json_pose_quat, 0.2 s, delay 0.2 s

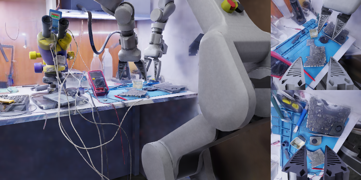R 478 -144 73, -7 22 -97, -95 -33 0, 81. L 412 -7 91, 33 -29 -90, -65 -76 0, 119. Camera -643 540 288, 86 -46 -21, -47 -88 1
{"right": {"position": [0.478, -0.144, 0.073], "rotation": [0.068, -0.809, 0.576, 0.092], "gripper": 0.081}, "left": {"position": [0.412, -0.007, 0.091], "rotation": [0.079, 0.913, -0.339, 0.212], "gripper": 0.119}}

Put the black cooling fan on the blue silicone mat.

{"right": {"position": [0.478, -0.144, 0.035], "rotation": [0.067, -0.810, 0.576, 0.091], "gripper": 0.082}}
